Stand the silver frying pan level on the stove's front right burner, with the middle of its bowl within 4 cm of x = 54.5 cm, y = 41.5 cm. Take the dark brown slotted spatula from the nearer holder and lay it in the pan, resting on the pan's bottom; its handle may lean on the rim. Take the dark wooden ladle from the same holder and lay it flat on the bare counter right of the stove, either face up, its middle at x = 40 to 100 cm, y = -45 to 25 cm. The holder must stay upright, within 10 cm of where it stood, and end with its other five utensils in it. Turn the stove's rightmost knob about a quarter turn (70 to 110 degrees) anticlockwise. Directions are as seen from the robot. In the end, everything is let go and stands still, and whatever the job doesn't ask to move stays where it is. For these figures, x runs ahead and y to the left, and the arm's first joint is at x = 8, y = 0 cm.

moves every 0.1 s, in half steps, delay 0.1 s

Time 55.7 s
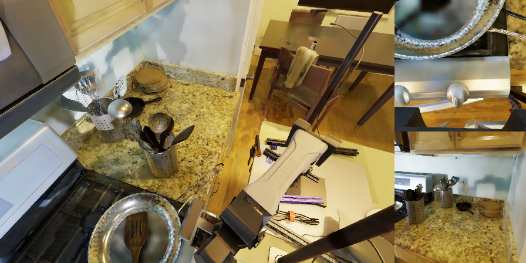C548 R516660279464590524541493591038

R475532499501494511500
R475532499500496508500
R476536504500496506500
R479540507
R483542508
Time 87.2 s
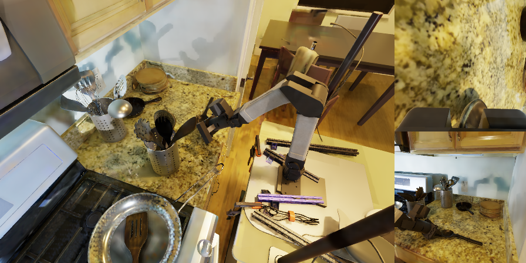C548 R512672416432563538460425553007

R502496499498500499514
R502490499
R507484498498500499513
R509478496
R520466487498500499504
R531452478498498499505
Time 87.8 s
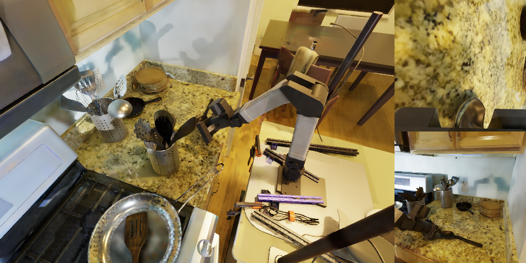C548 R512671417432563539461425553021

R539440473498498499508
R546442469497498497505
R544430469493498494509
R545418467492498492506
R540400468491498489508
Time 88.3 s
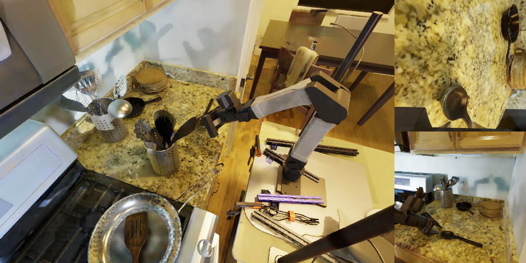C548 R517658414430559540463422551034

R532382474492498492500
R525414478493498494500
R525460478492498492500
R527506476489498487500
R522518479487498486500
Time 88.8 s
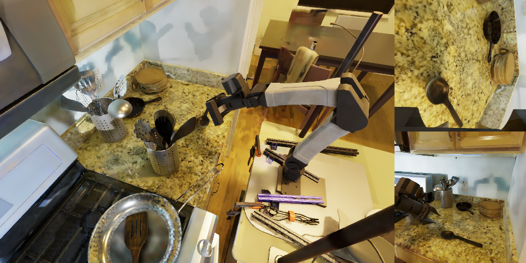C548 R519640413429558541464421550039

R517508484492498492500
R512502487493498494500
R507496490
R504492493
R499486496
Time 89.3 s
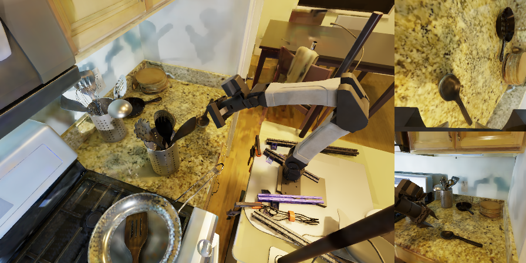C548 R522643411433564538459426553039

R498486499
R496490499
R496494501
R496500499
R496500499
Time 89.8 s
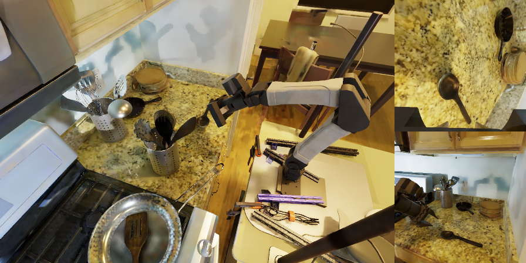C548 R522641411433564539460425553039

R496500499
hold
hold
hold
hold
hold
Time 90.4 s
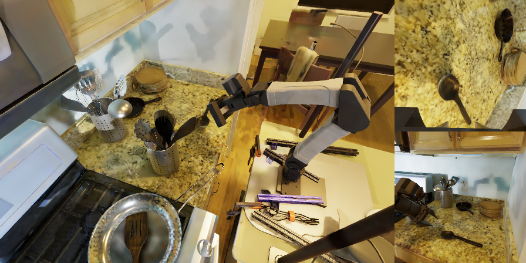C548 R522641411433564538460426553039

hold
hold
hold
hold
hold
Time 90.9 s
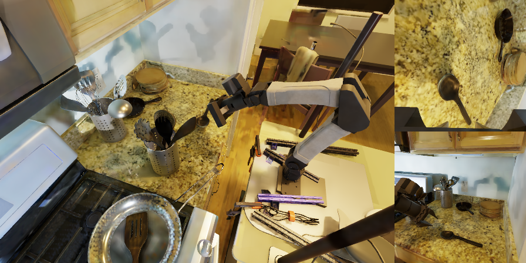C548 R522641411433564538460426553039

hold
hold
hold
hold
hold
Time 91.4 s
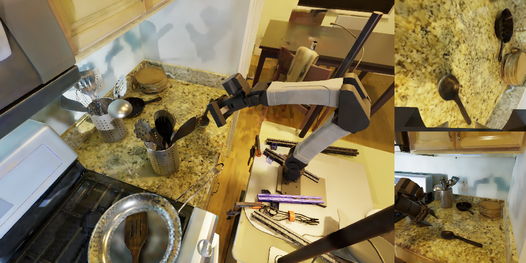C548 R522641411433564538460426553039

done
